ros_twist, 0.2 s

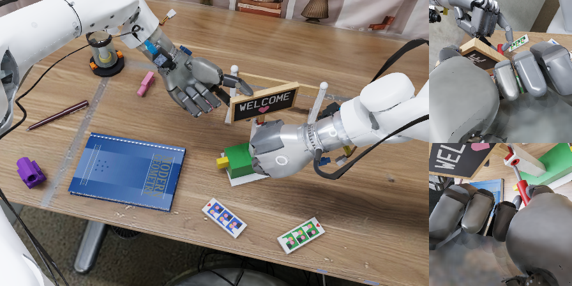R 462 37 173, 64 26 -72, 48 -87 11, 12, tips -39 -154 231, -38 -173 231, -11 -138 135, 9 -142 131, 21 -151 119. L 501 102 253, -52 -85 3, -4 -1 -100, 66, tips -63 135 231, -64 216 230, -18 148 133, 0 151 127, 13 162 117. Camera 28 57 903, 51 11 -86, 20 -98 0

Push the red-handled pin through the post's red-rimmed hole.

right_twist: {linear: {x: 0.011, y: -0.006, z: 0.005}, angular: {x: 0.00, y: 0.00, z: 0.00}}
right_gripper: {position: 0.000}
right_thumb: {thumb_x: 0.000, thumb_y: 0.000, thumb_z: 0.000}
right_index: {index_x: 0.000, index_y: 0.000, index_z: 0.000}
right_middle: {middle_x: 0.000, middle_y: 0.000, middle_z: 0.000}
right_ring: {ring_x: 0.000, ring_y: 0.000, ring_z: 0.000}
right_little: {little_x: 0.000, little_y: 0.000, little_z: 0.000}
left_twist: {linear: {x: 0.000, y: 0.000, z: 0.000}, angular: {x: 0.00, y: 0.00, z: 0.00}}
left_gripper: {position: 0.023}
left_thumb: {thumb_x: 0.000, thumb_y: 0.000, thumb_z: 0.000}
left_index: {index_x: 0.000, index_y: 0.000, index_z: 0.000}
left_middle: {middle_x: 0.000, middle_y: 0.000, middle_z: 0.000}
left_ring: {ring_x: 0.000, ring_y: 0.000, ring_z: 0.000}
left_little: {little_x: 0.000, little_y: 0.000, little_z: 0.000}
